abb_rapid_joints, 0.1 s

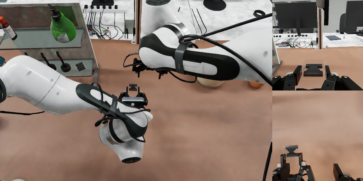R joints 47 22 -3 -90 3 113 48, 473 -51 263, -1 1 -100, -8 -100 -1, 88. L joints -17 47 -54 -120 126 86 -138, 463 22 176, 98 1 -21, 0 -100 -1, 52. Camera 14 2 887, 53 0 -85, 2 -100 1
T_ROB_R: MoveAbsJ [47.4,22.3,-3.4,-90.2,2.9,112.8,48.1], vmax, fine, tool0;
T_ROB_R: g_MoveTo 88.0;
T_ROB_L: MoveAbsJ [-17.0,47.1,-54.3,-120.2,125.6,85.7,-137.7], vmax, fine, tool0;
T_ROB_L: g_MoveTo 52.1;

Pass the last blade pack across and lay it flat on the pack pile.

T_ROB_R: MoveAbsJ [47.5,20.6,-3.5,-92.6,2.6,113.3,48.0], vmax, fine, tool0;
T_ROB_L: MoveAbsJ [-12.2,44.0,-55.8,-123.8,122.0,83.7,-140.5], vmax, fine, tool0;
T_ROB_L: g_MoveTo 12.0;
